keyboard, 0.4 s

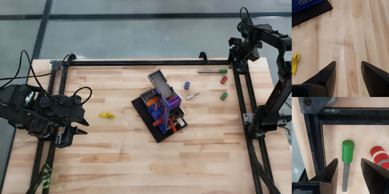R 394 974 633, -22 98 0, 1 0 -100, 28. L -228 817 263, 57 81 -13, -2 -14 -99, 30. Camera 1041, -1 90 43, 100 1 0

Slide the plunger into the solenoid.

R> a1 f10 s1
